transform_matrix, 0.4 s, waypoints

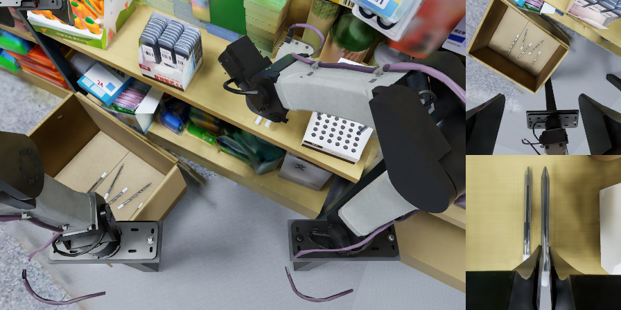R 278 -111 493, 56 -32 -76, -47 -88 1, 7. L 278 271 755, 46 -2 -89, -1 -100 2, 87. Camera -116 -5 1154, 39 -2 -92, -1 -100 1
right matrix: 0.677 -0.475 0.563 0.278 -0.354 -0.880 -0.316 -0.111 0.645 0.015 -0.764 0.493; gripper: 0.007
left matrix: 0.887 -0.009 0.461 0.278 0.001 -1.000 -0.021 0.271 0.461 0.019 -0.887 0.755; gripper: 0.087

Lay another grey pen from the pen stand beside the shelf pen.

right matrix: 0.686 -0.491 0.537 0.296 -0.356 -0.870 -0.342 -0.106 0.635 0.043 -0.771 0.482; gripper: 0.000
left matrix: 0.887 -0.009 0.461 0.278 0.001 -1.000 -0.022 0.271 0.461 0.019 -0.887 0.755
